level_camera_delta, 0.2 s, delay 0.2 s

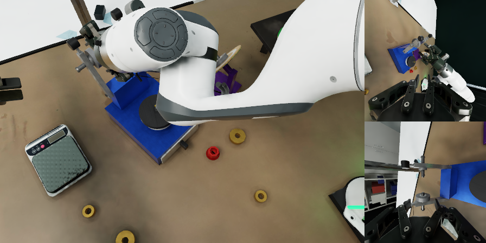R -207 497 416, -51 71 48, 52 70 -49, 74. L -310 393 253, 82 42 39, 38 -91 18, 30. Camera 788, 0 90 43, 100 0 0

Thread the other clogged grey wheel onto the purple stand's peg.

R485518514500500500500 L500500500500500500501
